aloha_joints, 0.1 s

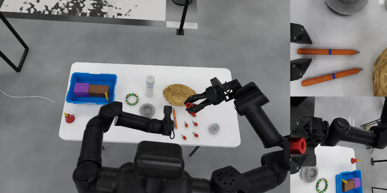R joints -57 -68 49 -105 -45 28 82, 408 -163 336, -22 76 -61, 97 17 -15, 33. L joints 109 168 69 -92 138 -6 68, 393 -82 20, 26 -1 -96, -3 -100 0, 33. Camera -26 35 1298, 44 3 -90, 9 -100 1
[1.896, 2.939, 1.208, -1.601, 2.409, -0.099, 1.190, 0.30, -1.002, -1.179, 0.861, -1.827, -0.793, 0.496, 1.431, 0.30]

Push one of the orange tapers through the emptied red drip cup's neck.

[1.910, 2.936, 1.224, -1.592, 2.400, -0.081, 1.193, 0.00, -1.002, -1.179, 0.861, -1.827, -0.793, 0.496, 1.431, 0.17]
